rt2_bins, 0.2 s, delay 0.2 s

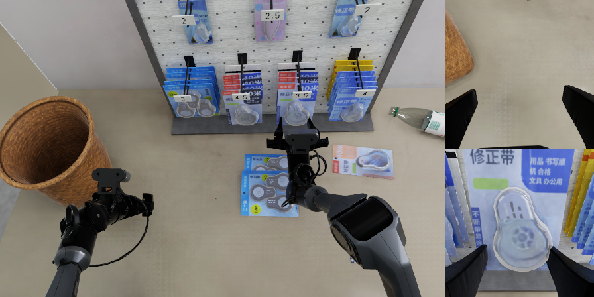R 532 -78 123, 100 5 -8, 5 -100 -2, 69. L 282 342 144, 55 1 -84, 1 -100 0, 99. Camera 4 -2 927, 48 13 -87, 8 -99 -11

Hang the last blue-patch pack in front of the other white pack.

0 127 127 127 127 130 128 44 128 128 128 128 128 128 0
